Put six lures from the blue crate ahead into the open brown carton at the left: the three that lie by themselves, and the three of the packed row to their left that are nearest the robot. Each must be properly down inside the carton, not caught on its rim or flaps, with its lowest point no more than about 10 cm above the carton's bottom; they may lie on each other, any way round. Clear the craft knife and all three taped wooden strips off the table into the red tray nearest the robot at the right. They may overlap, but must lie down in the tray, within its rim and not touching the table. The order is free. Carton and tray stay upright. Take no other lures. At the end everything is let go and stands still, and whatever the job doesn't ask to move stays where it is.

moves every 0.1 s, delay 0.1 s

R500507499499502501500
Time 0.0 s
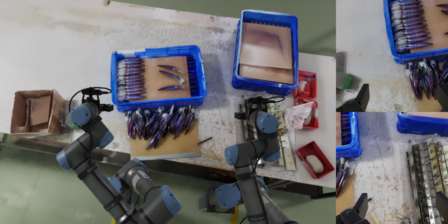C568 R604804371504588547600499493088 L420797381500586552600502496088

R501526495496506503500
R503552489492512506500
R505577481488519508500
R506595472486524510500
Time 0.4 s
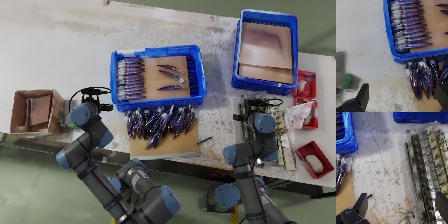C568 R605820367504592539598504480088 L420797381500586552600502496088

R507606462484528510500
R508608452483530510500
R507604445482531509500
R506594442483529507500
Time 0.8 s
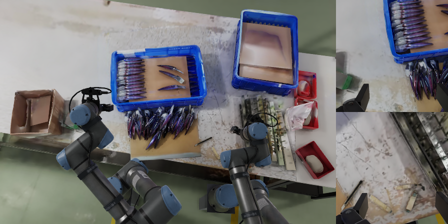C568 R607854354503598520586507449088 L420797381500586552600502496088

R504580444485526505500
R503561453489520503500
R501537469493513502500
R501516486497506501500
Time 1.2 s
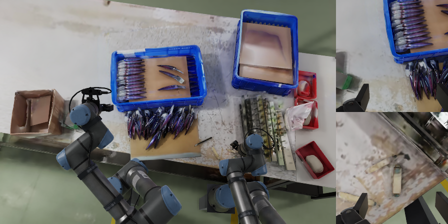C568 R609881335501600502566501425088 L420797381500586552600502496088

R500503497
hold
hold
hold
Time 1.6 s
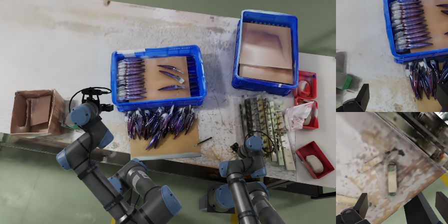C568 R609883333500600500564500423088 L420797381500586552600502496088

R498511502
R493532505
R489550504
R490545500
R495524498
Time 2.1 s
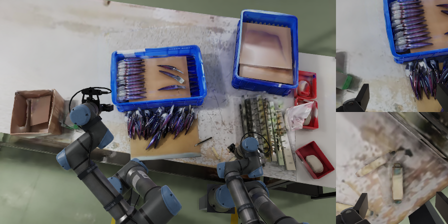C568 R606897334500600500564500423088 L420797381500586552600502496088

R499507499
hold
hold
hold
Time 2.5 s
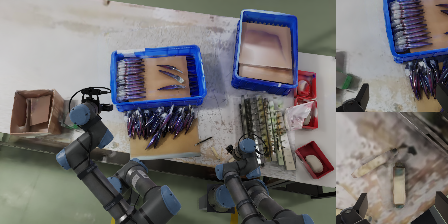C568 R606899334500600500564500423088 L420797381500586552600502496088

hold
R500504500500500500460
R500508500500500500460
R500511500500500500460
